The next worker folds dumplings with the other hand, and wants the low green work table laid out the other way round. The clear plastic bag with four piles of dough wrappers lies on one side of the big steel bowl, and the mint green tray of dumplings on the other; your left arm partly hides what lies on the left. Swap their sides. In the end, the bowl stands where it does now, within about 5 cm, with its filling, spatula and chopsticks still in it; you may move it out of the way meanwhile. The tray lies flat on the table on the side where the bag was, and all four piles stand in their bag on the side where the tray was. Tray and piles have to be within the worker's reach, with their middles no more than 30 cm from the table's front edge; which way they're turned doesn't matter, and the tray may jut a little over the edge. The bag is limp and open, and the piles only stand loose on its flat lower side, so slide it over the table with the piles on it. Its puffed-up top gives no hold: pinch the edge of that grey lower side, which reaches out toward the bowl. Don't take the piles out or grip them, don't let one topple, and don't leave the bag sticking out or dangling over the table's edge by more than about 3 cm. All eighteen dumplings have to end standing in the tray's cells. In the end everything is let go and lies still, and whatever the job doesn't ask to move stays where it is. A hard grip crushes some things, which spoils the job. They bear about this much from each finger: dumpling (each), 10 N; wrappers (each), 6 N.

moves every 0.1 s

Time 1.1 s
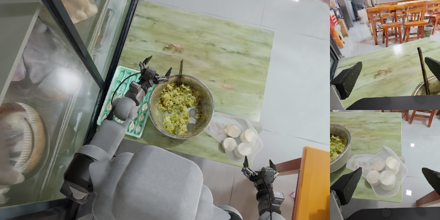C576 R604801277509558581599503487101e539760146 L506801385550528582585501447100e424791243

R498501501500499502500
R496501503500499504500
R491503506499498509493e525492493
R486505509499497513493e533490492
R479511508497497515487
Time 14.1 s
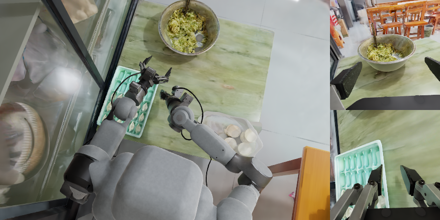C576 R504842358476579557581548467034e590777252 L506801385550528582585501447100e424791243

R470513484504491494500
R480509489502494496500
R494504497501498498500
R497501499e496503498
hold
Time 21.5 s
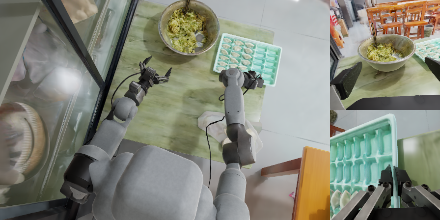C576 R629856380557578525476545414008e574769275 L506801385550528582585501447100e424791243

R499499501
R499499501
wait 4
R500499501501500500528
R499498501500500500528
R500499500500499500523
R500500500500499500507
hold
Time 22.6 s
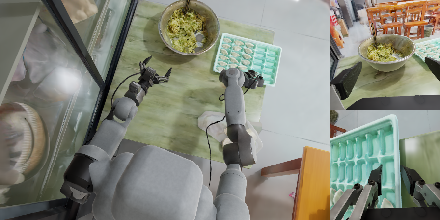C576 R629855380557578526476546414034e575770275 L506801385550528582585501447100e424791243

R499502499
hold
hold
hold
R497494498
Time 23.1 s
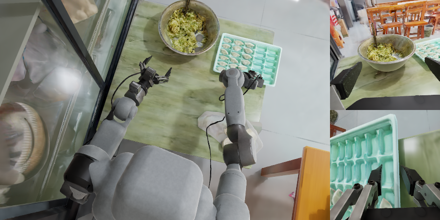C576 R629855380557578525476545414034e575770274 L506801385550528582585501447100e424791243

R493488497
R486476495
R479467493501498499500
R473468492502492497500
R469475490501488496500
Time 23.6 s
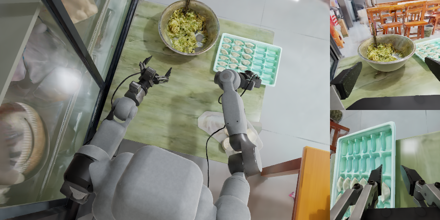C576 R621843375558576528483546413034e582775263 L506801385550528582585501447100e424791243

R463481482500482494500
R457480480501477492500
R454483476500475491500
R452485474500475491500e515512451
R454487473500475491500e514509451
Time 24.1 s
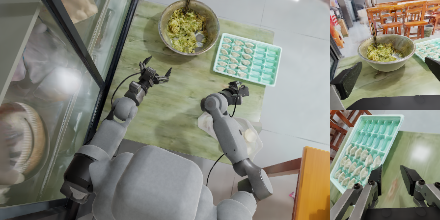C576 R601835364554568550525544414034e592781241 L506801385550528582585501447100e424791243

R454492471500475492500
R457494471500475492500
R458496471500475491500
R460499470499475491500
R461502469499475491500e516490461
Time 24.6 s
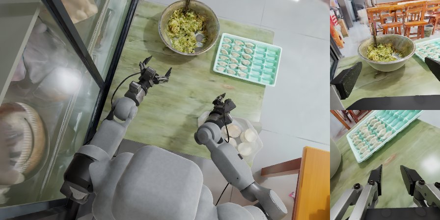C576 R581833351538560571567535434034e602778221 L506801385550528582585501447100e424791243

R463505468500476491500e514489462
R463510465499476492500
R466513466498476491500
R468513467499476491500
R468517466499476491500
